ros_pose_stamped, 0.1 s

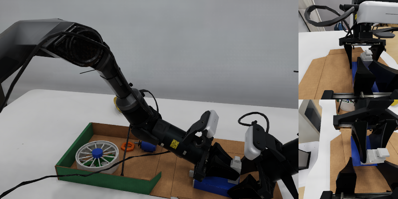R 270 -181 24, 10 69 -72, 99 -15 0, 64. L 272 -173 53, -14 -93 -34, -99 15 1, 21. Camera -167 -73 435, 88 18 -45, 20 -98 0
right_pose: {position: {x: 0.2700, y: -0.1806, z: 0.0240}, orientation: {x: -0.703, y: -0.604, z: -0.285, w: 0.246}}
right_gripper: {position: 0.0638}
left_pose: {position: {x: 0.2719, y: -0.1730, z: 0.0526}, orientation: {x: 0.537, y: -0.617, z: 0.371, w: 0.439}}
left_gripper: {position: 0.0212}

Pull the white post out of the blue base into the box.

right_pose: {position: {x: 0.2672, y: -0.1885, z: 0.0134}, orientation: {x: -0.713, y: -0.604, z: -0.267, w: 0.234}}
right_gripper: {position: 0.0234}
left_pose: {position: {x: 0.2746, y: -0.1770, z: 0.0825}, orientation: {x: 0.513, y: -0.607, z: 0.395, w: 0.461}}
left_gripper: {position: 0.0000}
